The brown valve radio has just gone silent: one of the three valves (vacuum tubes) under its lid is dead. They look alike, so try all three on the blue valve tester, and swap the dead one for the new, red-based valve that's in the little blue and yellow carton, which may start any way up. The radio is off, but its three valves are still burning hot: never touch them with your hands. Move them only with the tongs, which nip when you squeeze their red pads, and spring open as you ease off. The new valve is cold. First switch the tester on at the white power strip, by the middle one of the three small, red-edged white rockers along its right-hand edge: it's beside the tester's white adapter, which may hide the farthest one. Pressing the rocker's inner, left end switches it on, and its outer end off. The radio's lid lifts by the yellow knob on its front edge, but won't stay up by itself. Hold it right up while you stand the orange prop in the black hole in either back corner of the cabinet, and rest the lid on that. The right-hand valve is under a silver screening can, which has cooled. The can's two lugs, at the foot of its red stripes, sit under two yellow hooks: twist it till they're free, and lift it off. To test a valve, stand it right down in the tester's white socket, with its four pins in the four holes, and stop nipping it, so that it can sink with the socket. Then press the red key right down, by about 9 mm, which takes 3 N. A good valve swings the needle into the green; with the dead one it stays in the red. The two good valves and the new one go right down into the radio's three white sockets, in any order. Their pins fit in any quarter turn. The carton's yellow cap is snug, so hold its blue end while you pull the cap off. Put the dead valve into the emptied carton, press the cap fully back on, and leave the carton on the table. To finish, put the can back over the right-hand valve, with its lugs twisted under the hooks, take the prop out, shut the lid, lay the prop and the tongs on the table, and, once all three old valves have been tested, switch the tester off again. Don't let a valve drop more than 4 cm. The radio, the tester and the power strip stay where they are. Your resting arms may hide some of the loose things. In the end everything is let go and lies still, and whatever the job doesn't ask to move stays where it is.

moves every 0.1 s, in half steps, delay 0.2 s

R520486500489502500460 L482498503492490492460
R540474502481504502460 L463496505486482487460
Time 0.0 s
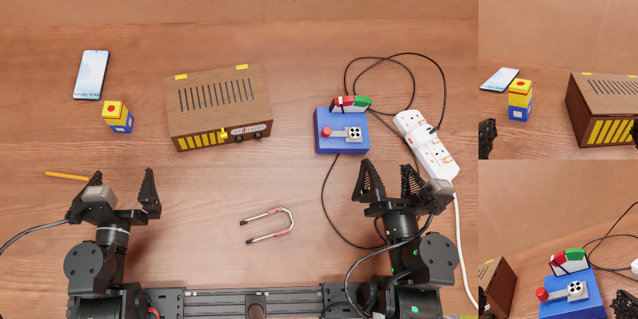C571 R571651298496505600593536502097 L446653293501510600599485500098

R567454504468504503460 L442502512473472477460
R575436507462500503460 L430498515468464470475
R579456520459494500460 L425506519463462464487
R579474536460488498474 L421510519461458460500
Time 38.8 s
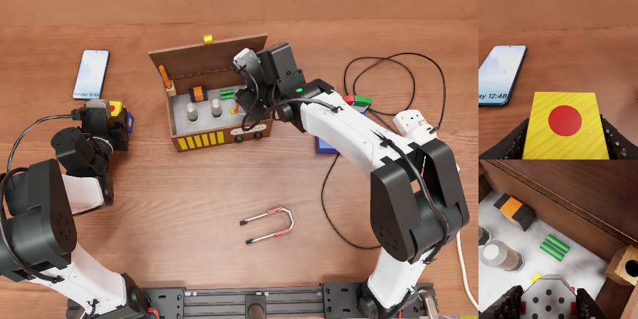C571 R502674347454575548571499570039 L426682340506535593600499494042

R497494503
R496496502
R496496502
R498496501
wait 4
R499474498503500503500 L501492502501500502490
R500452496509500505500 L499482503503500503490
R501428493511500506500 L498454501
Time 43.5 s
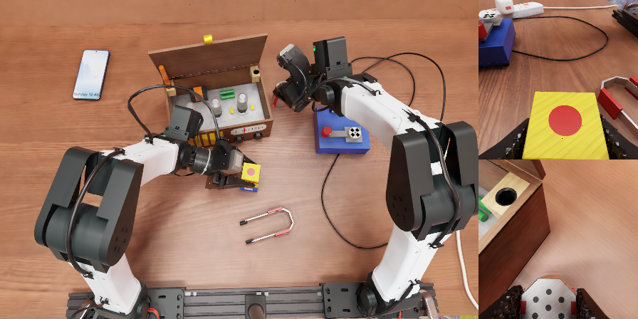C571 R526683357453575547571500570039 L509682298592536485484499401042

L501498502
L499498503
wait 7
R498470512507500501520
R496440521514500503520
R495402524517500504512
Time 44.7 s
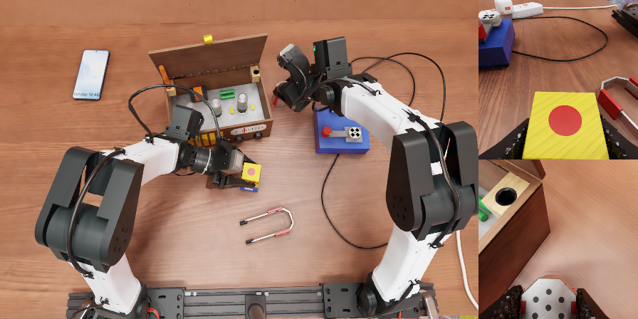C571 R527684356454576546571501570047 L509682298592536485484500401042

R491364524519500505500
R484358489523490514510
R479372450525480522510
R474400396522466530505
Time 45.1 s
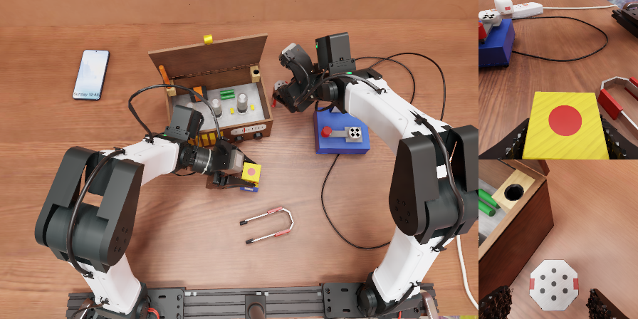C571 R527676355453575546571501570063 L509682298592536485484500401042

R470424369520456535500
R464454356522450541500
R460472352528444545500
R462522351522442545500
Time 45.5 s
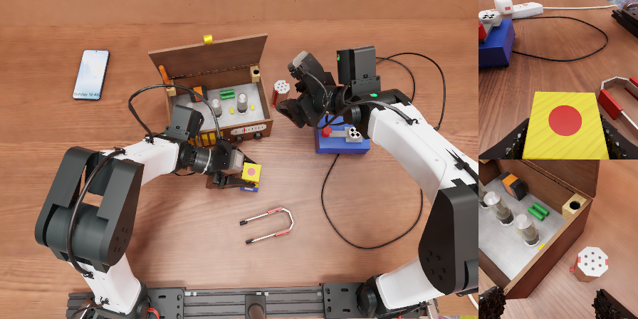C571 R526666335436563544559504580068 L509682298592536485484500401042

R463560355517442545500
R467578364516444543500
R470582369514446542500
R476572395507456532500
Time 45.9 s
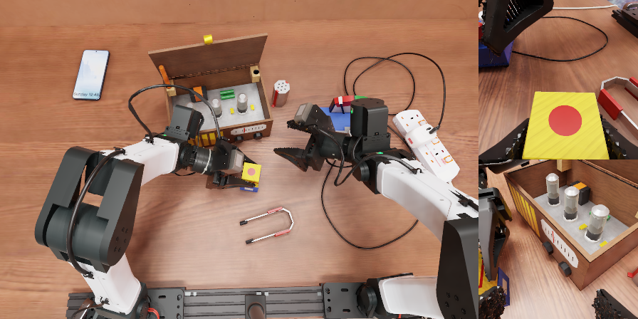C571 R522675313415542532536502593068 L509682298592536485484500401042

R483556416504466524500
R487522455507478517500
R490504478505486511500
R492494492505492507500
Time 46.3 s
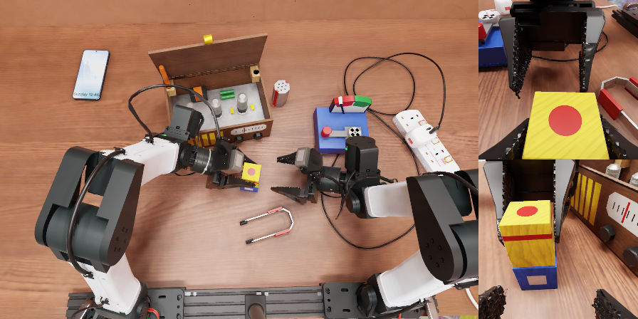C571 R520687298406530518520503598068 L509682298592536485484500401042

R495494498504494505500
R495496498502494504500
R494494501502494504500
R494496502
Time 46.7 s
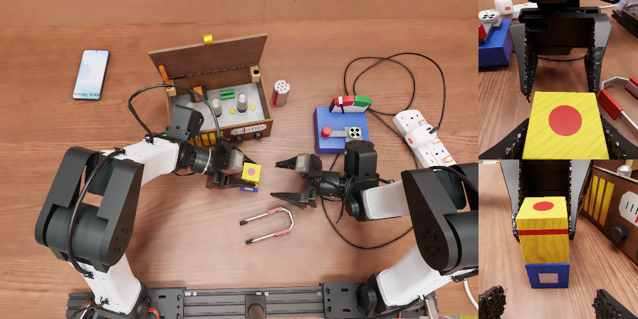C571 R520686297405528516518502598068 L509682298592536485484500401042

R496496506
R497496508
R497496508
R498496505
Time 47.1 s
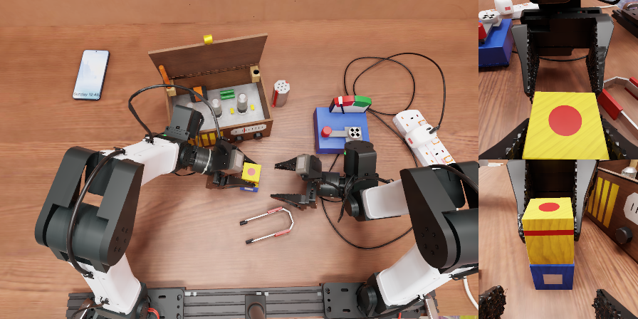C571 R520686297405527515516503599068 L509682298592536485484500401042

hold
hold
hold
R473520499504500498500
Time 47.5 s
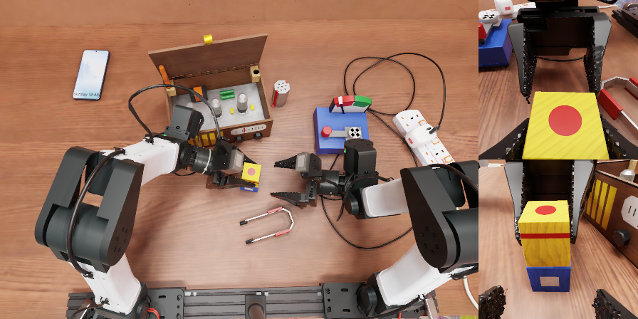C571 R520686298405527515516502599068 L509682298592536485484500401042

R447542499
R428552501494502496500
R424550507483508496500
R446532512485510496500
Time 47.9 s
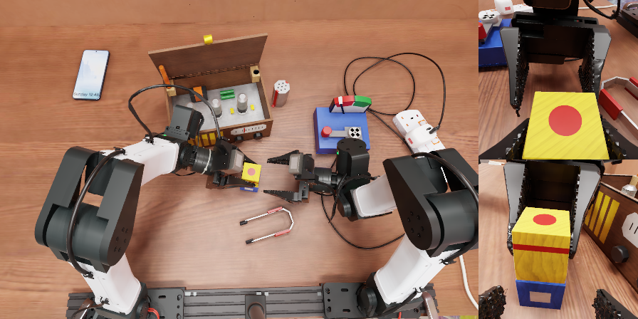C571 R512689298404524513512493599068 L509682298592536485484500401042

R467526510483512496500
R489518505486512497500
R493512505490508498500
R498508505492506497500
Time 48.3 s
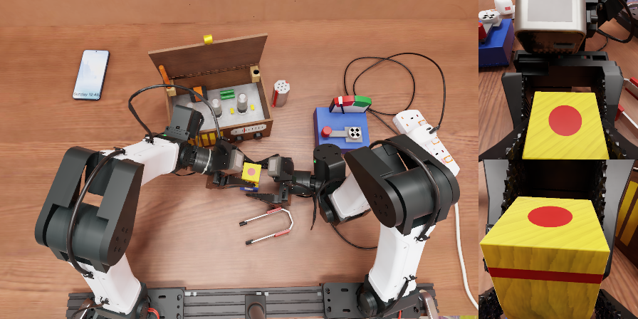C571 R505693299404525513513498599068 L509682298592536485484500401042

R497504503497506497500
R498504501497504497500
R498504501
hold
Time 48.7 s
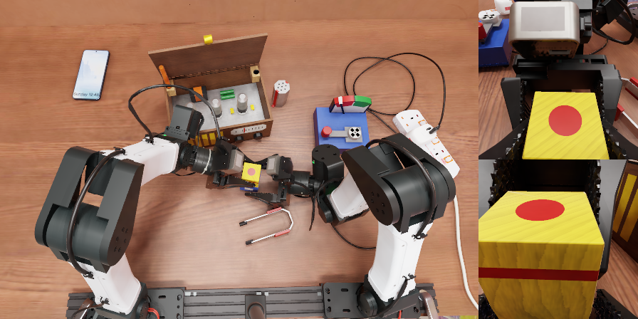C571 R505693299404526514514500599068 L509682298592536485484500401042

hold
R500502500500502500471
R499500498500502500471
R501500497500500500486
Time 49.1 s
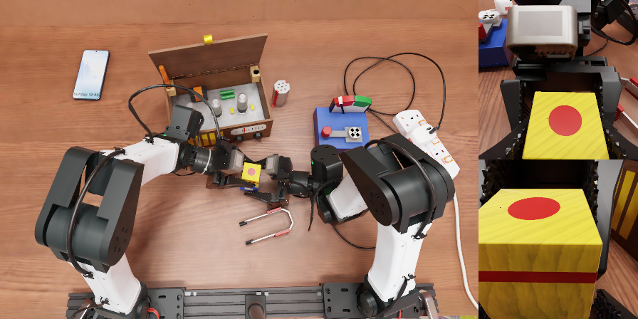C571 R505694299405526515516501599053 L509682298592536485484500401042

R501502497500500500494
R501502497500500500494
R501502497500500500494
R501502497500500500504
hold
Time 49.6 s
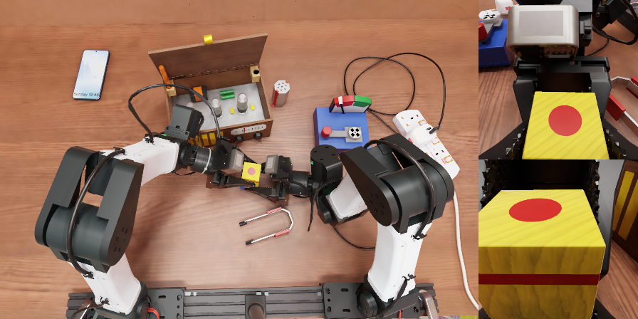C571 R505694299405526515516500599045 L509682299592536485484500401042

hold
hold
hold
hold
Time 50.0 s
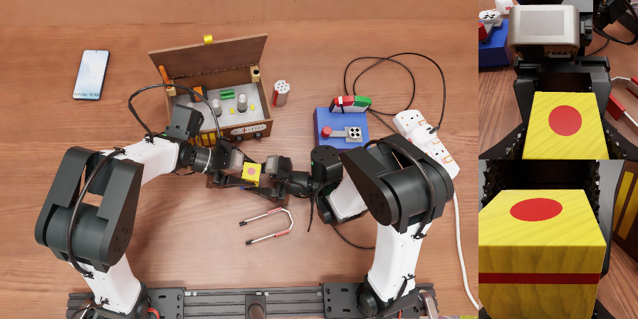C571 R505694299405526516516500599045 L509682299592536485484500401042

R511522480489502494500 L501480513505500496490
R520544461477506488500 L500460526510498493490
R523552462477508486500 L501444528514500487490
R524560464473510483500 L500430530516500482490
R521556469476508484500 L502418530520502476490
R519552472478506485500 L503416527519504474490
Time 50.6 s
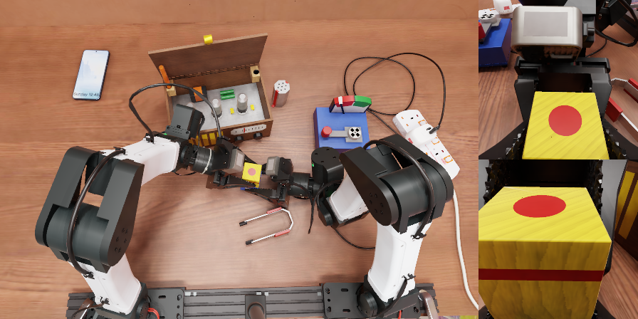C571 R505694299405526517518501598045 L510680298592535484483499401042

R513538484487504490500 L502436514515504480490
R506522498493502494500 L499452513515504485490
R503512497497498497500 L496454506511502491490
R500504496499496498500 L492456497505502496490
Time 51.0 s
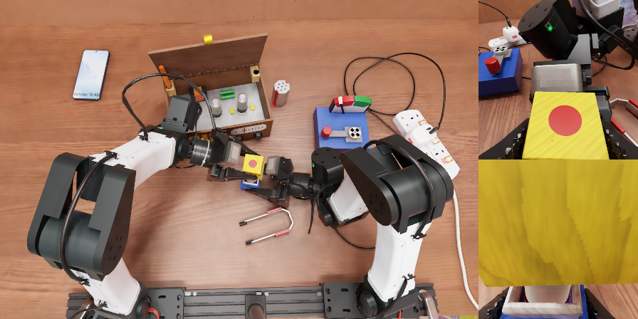C571 R505694299405526517518502598045 L511671300595526484481507402042

R498500501502496499500 L492468492499500498490
R497496503503496501500 L493482494500500500490
R497496503 L493490499
R497498503 L494494502
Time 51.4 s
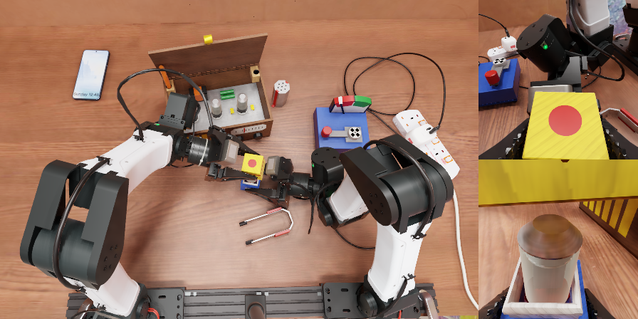C571 R505694299405526517518501598045 L510667298595524482480505402042

L495492509
L495492509
L495492509
L496492511
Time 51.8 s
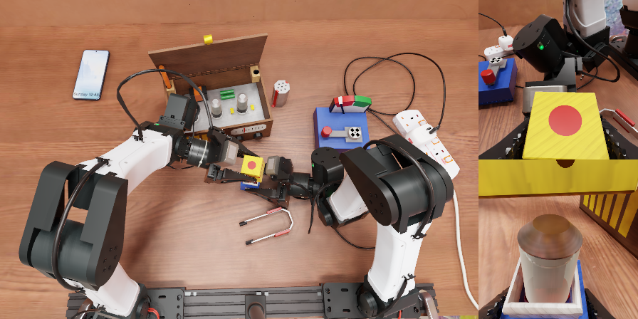C571 R505694299405526516518501598045 L510667297595525481480503402042

L497492508
L498494505
L499496503
hold
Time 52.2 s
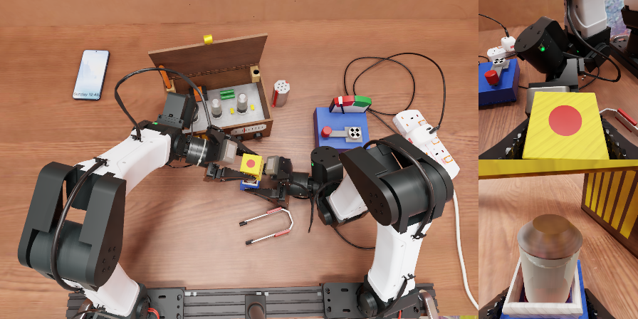C571 R505694299405526515516502599045 L509666298595524482480505402042

hold
hold
R508506494497502499524 L487506501502500514490
R516514487492504497524 L472512501507500527490
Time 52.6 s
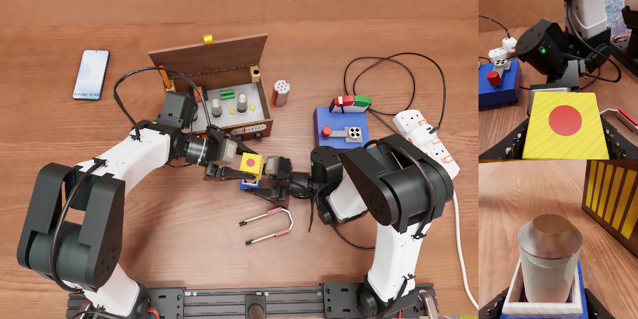C571 R505694299405526515516502599045 L509666298595524482480505402042

R531494482492504497514 L451514508521504539490
R547472482492504497500 L435518511530506548490
R567446484498506501512 L434520513536510554490
R577430482504506505512 L438524512536512558490
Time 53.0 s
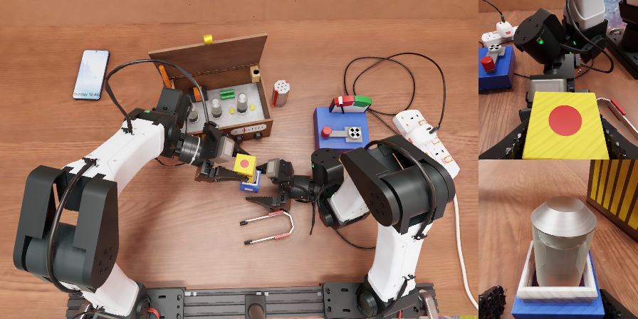C571 R508695295406531513517509598068 L503664297590539481480498402042

R552438484497516503506 L434526509533512566490
R522452486487526501500 L424528507529510572490
R509472485466540497500 L424532505527510578490
R511484491450552495500 L425534502528512579490
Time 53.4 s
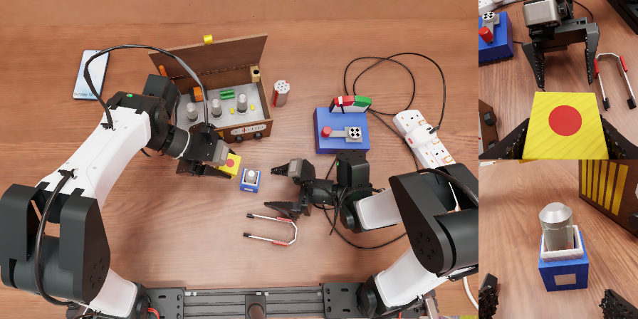C571 R517687292407532519525514596080 L494664298575565485474507404042

R514486496444560496500 L422556492521512583490
R518488501441564495500 L422572481516512582490
R513472516447566499500 L424578485515510585490
R508452534457568501500 L425580487515506585490
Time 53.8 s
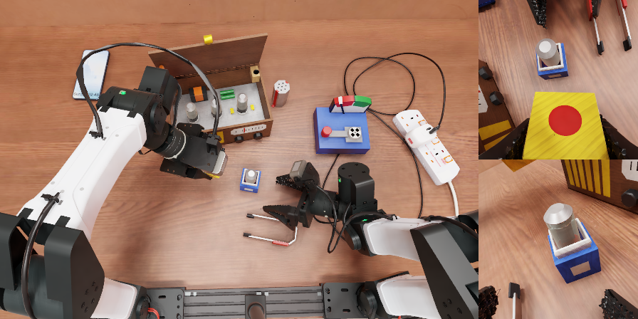C571 R518686288415543529546537580080 L484668298546589492466510407042

R509454531457568501500 L431588493518504586490
R508454529457570501500 L431596491516504587490
R509454526457572501500 L432592490516502587490
R508456525458572503500 L432588494518500586490
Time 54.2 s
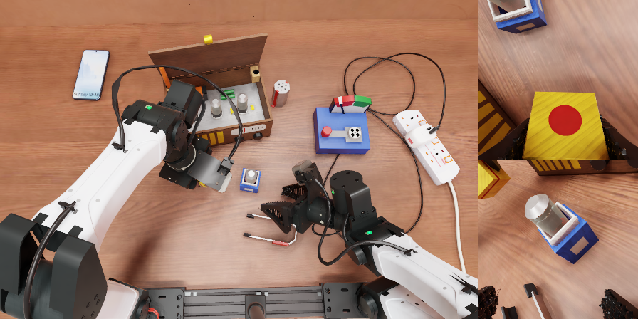C571 R519684286427558536568554550080 L477678297510599500457505410042

R509458526460572502500 L440578493516500576490
R508460523460572504500 L448564492513500564490
R508464518460572502500 L455554502512494543490
R506468515460572502500 L462552512512492528490
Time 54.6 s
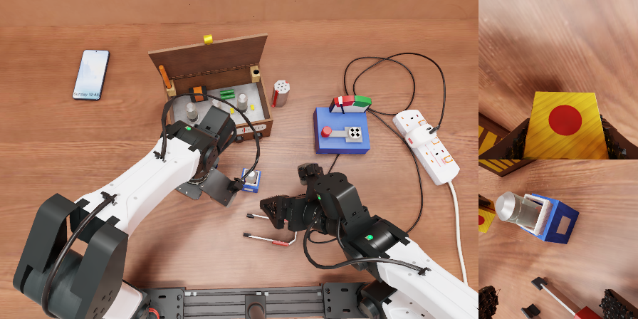C571 R520683283442574535581558510080 L473688296478597508453497412042

R504470514460572502500 L471542513510492518490
R502478510458570503500 L480534509506496515490
R498484505456568504500 L480528500502496514490
R493484499455566506500 L479526492499496513490
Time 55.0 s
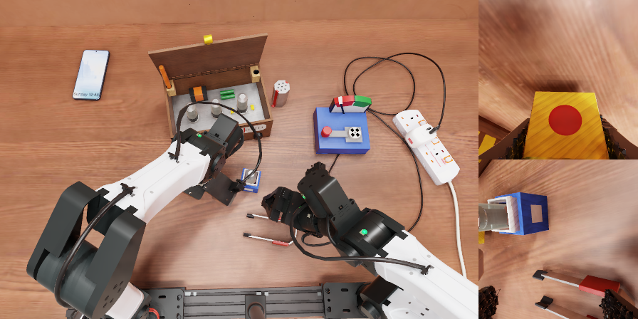C571 R522682280457586528580551469080 L472692300474595516455503411042

R496488502454568505500 L478524490497496514490
R497490503454570505500 L477524488497496514490
R496494502454568505500 L477524488497496514490
R493494499452566505500 L477524488497496512490
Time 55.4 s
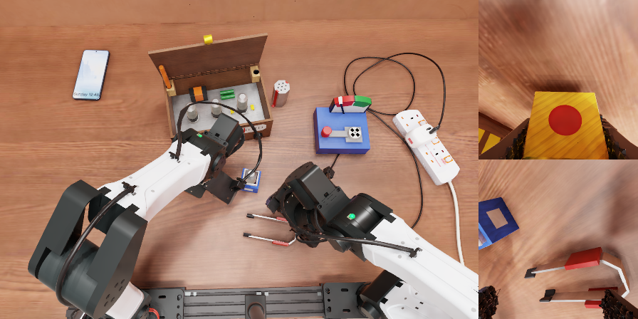C571 R524683277468594515567533433080 L472692301474595517455504411042

R492496497451566504500 L483520490498498510490
R490496498454564505500 L489512494499500507490
R485488500466552506500 L495504498
R481482502475542508500
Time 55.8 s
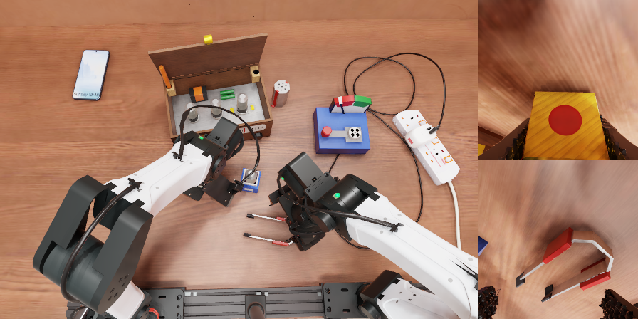C571 R525685274473596497543509410080 L470694300469594515457500410042

R482480510489528509500
R487484514496518506500
R492488517500512504500
R495488518502510504500
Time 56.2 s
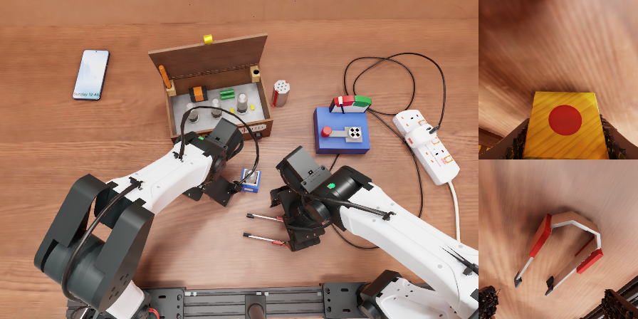C571 R523685272470595490530499405080 L469695300468594515457500410042

R495488518502508504500
R495490518503506503500
R496492515503504503500
R499496507
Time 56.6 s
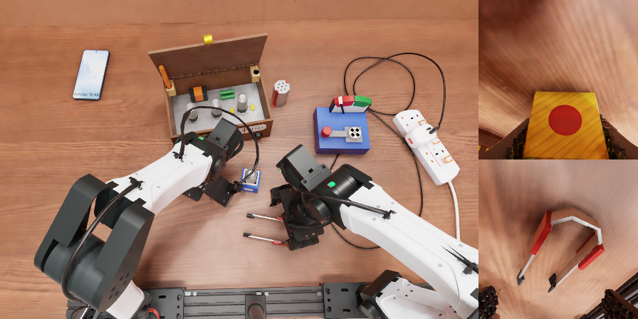C571 R522684273469595491528499404080 L469695300468594515457500410042

R500498504
R499498503
hold
L509486511505500496525
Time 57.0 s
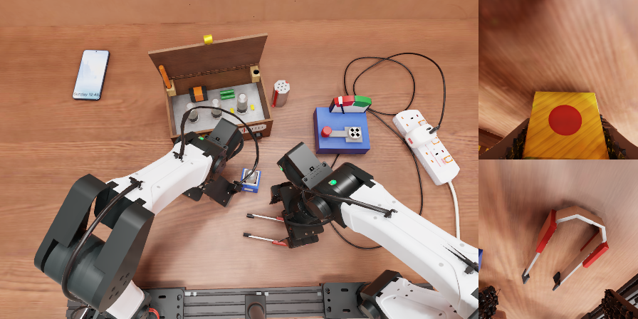C571 R523683273469595491526499404080 L469695300468594515457500410042

L516472526510500493525
L516446526512500493516
L518418527514500492500
L509426511507500495500
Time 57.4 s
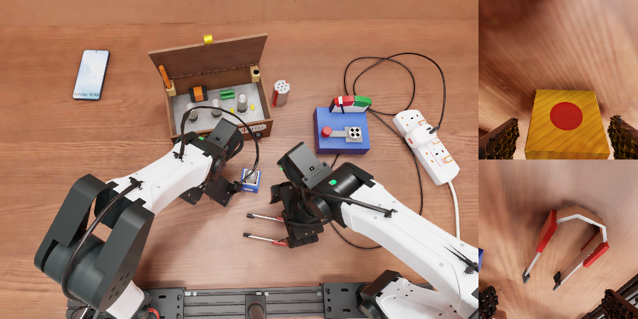C571 R522683274469595491526499404080 L469694300468594516457500410065

L500444500501500497500
L499466498
L505474507
L510476513508500494500
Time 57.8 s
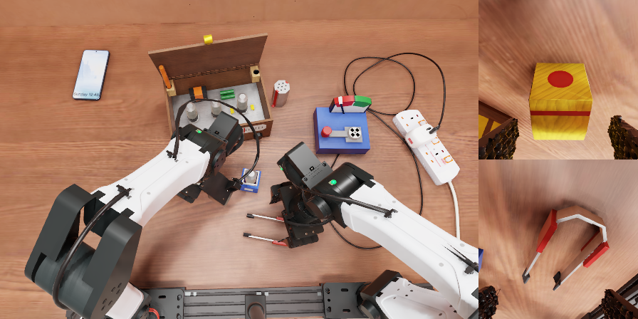C571 R522683274469595491526499404080 L468687298466593513457496410065

L511474515508500494500
L510474513508500494500
L510476513508500494500
L510478513507500495500
L508484509505500496500
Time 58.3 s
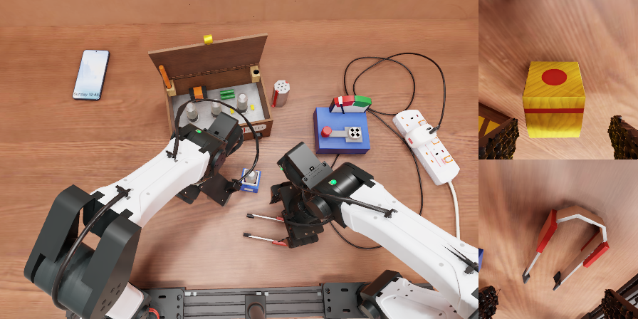C571 R522683274469595491526499404080 L469686299467593514457498410065

L504494505
hold
hold
hold
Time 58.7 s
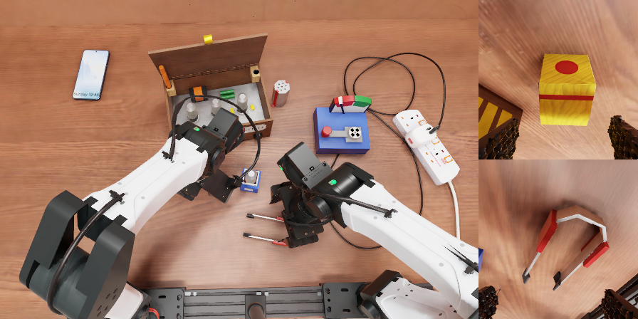C571 R522683274469595491526499404080 L469684300468593516457501410065

R500500500500486500500 L503492497502488490500
R501498497502470499500 L504484494504476483500
R500500496503452501500 L493484479505460476500
R502506490502438499500 L482488469504448474500
R503510488503424497500 L479484468506438469500
